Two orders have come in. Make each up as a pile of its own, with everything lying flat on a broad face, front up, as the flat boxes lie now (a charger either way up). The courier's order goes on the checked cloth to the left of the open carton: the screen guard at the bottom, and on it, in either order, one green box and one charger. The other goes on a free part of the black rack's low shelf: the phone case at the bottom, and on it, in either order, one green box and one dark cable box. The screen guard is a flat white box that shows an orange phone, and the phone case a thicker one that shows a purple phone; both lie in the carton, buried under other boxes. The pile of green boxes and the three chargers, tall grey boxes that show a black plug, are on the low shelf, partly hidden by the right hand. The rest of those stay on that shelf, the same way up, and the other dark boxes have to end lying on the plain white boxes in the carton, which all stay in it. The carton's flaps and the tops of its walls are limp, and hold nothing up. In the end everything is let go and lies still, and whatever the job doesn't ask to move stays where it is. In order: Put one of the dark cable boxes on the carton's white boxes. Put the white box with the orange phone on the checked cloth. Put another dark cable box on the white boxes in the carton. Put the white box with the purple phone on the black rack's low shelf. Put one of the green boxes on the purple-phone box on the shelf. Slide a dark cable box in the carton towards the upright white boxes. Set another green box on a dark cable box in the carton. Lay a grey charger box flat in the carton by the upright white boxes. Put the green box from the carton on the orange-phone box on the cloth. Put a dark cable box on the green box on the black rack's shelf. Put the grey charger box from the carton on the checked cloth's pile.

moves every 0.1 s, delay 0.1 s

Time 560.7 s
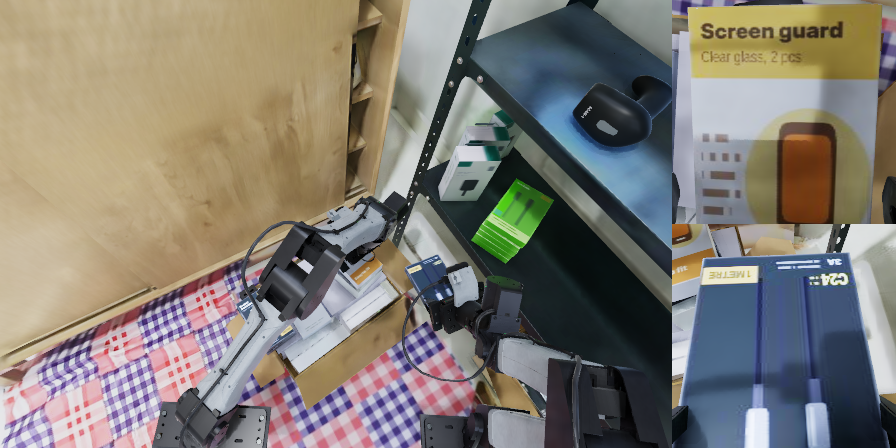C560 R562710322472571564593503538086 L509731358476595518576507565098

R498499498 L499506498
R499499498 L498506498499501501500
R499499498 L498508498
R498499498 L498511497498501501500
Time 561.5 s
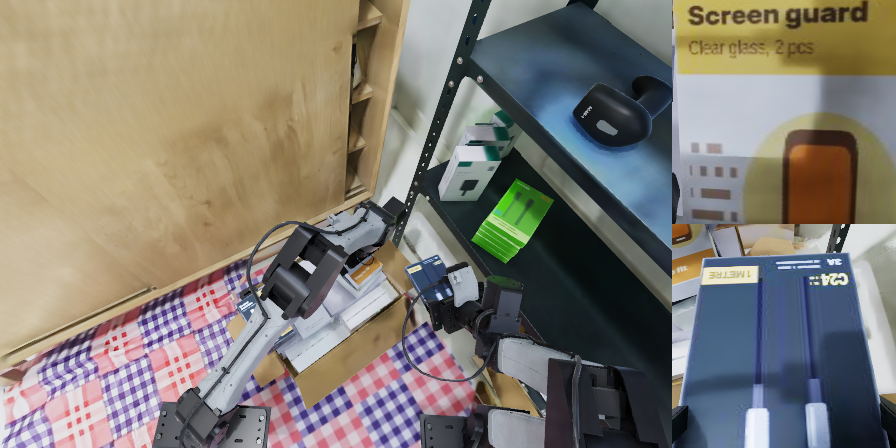C560 R562710322472571564593503538086 L508735357475595517576509564098

R499499498 L498504497
R498499498 L498503497
R498499498 L498504497
R498499498 L498504497
R499499498 L498503497
R499499498 L498504497
R499499498 L498504497
R498499498 L498504497
R498499498 L498504497
R498499498501498500479 L498503497
R499499498501498500479 L498503497
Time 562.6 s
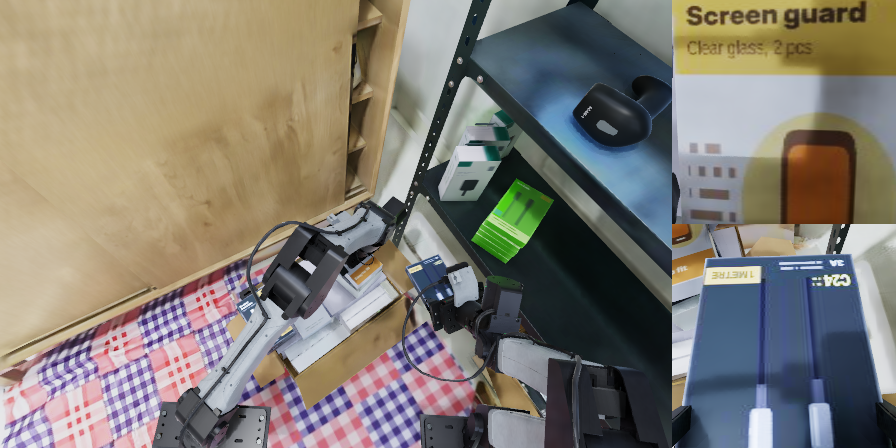C560 R562710322472571564593503538083 L508735357475595517576509564098

R498499498501498499479 L498503497
R497499498 L498503497498500501470
R498499498 L498503497498500501470
R498499498 L498503497499500501479
R498499498 L498503498499500501479
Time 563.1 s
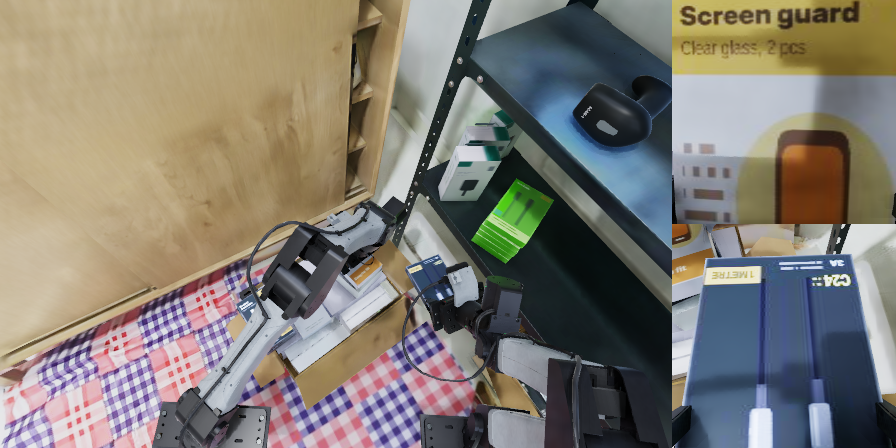C560 R562710322472571565593503538083 L509735358475595517576508564090

R498499498 L498503497498500501479
R499499498 L496504497
R499499498 L496506497
R499499498 L499492502500500500490
R499500498 L502478506501500499490
R499500498 L505468511503500498490
R498500497 L504461511503499497490
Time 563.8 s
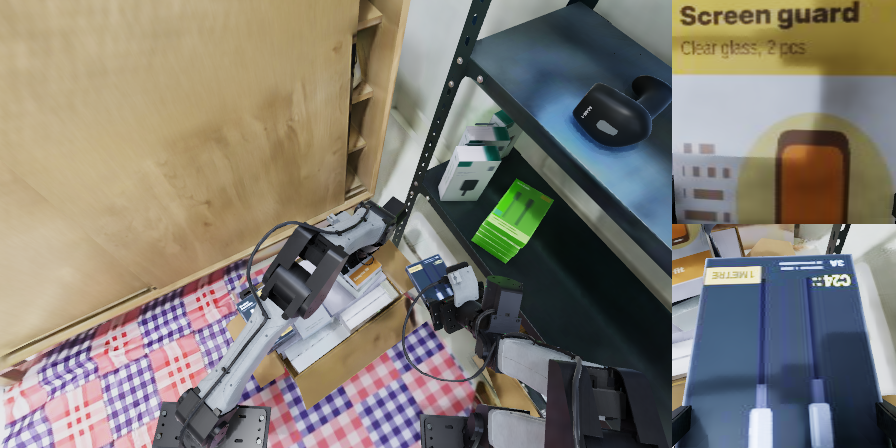C560 R562710322472571565592502538083 L508734357474595516576510564090

R498500497 L503455513504499497490
R499500497 L490459503504500497490
R499501497 L481461497506501495490
R499501497 L472461490506502495490
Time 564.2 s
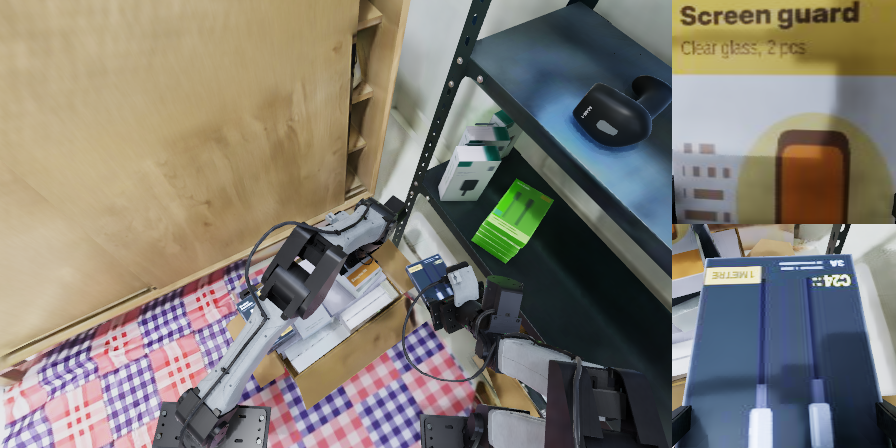C560 R562710323472571565592502538083 L506732354472595513576514564090

R498501497 L475461495505501496490
R497503495 L472464496505501496490
R496505494499498500490 L470469493506502496490
R496506492498498500490 L464470487505502497490
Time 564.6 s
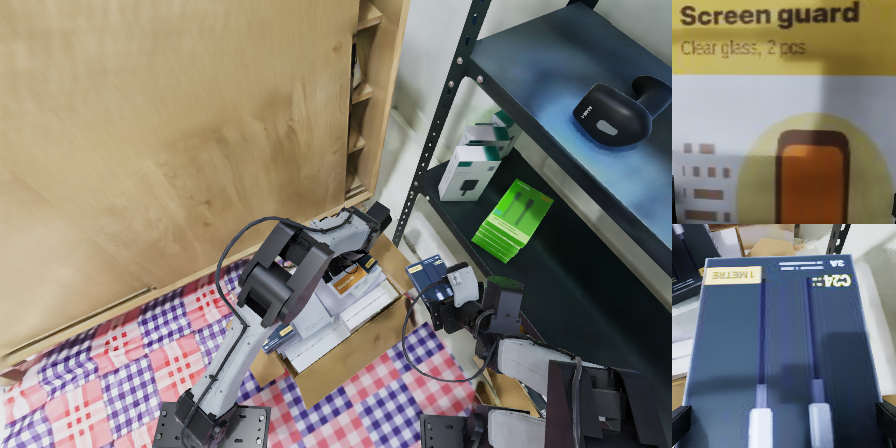C560 R562710322472571565592502538083 L497729348474595515577512562090

R496505494 L472471492504502497490
R482507495500497500490 L472472494505502496490
R468509496500496500490 L471474492505503496490
R461512496499497501490 L465475486504503497490
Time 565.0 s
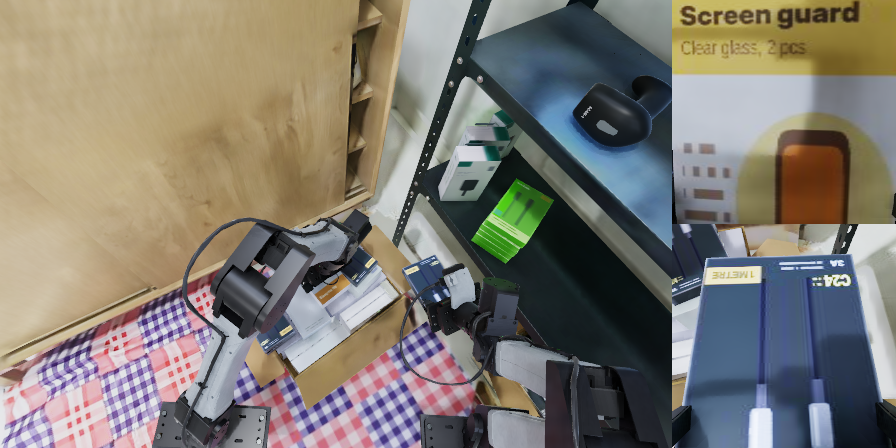C560 R559710322470570565591501542083 L486727342475595516579511561090

R473513495 L472476492504502497490
R475514496497503501490 L473479492505502497490
R472514497498503500490 L471482490505503496490
R466515496498502500490 L465484485504503497490
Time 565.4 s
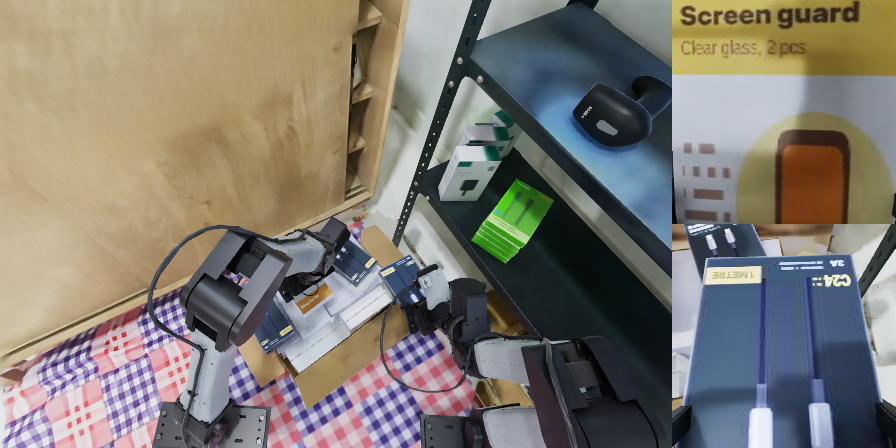C560 R544713322464568564588501548083 L475725334476596517580510559090

R476512497498503500490 L472485490503502498490
R476510500499504500490 L473487491504503498490
R471509504501504500490 L472490491505503497490
R463510504502503501490 L465492486504503497490
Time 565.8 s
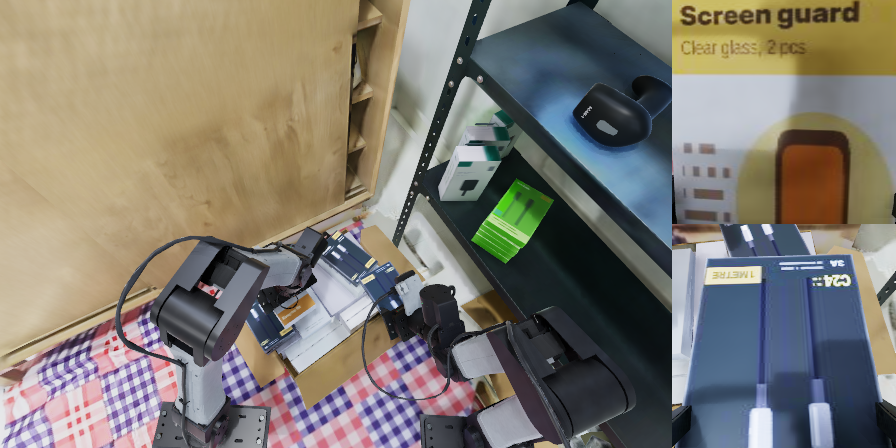C560 R534717320462570561586502551083 L465726328477596518581509558090

R473506507502504501490 L472491490503503498490
R474507507501504501490 L473494489503504498490
R469507508502504501490 L473497490504504497490
R461509508503502501490 L467500486504504498490
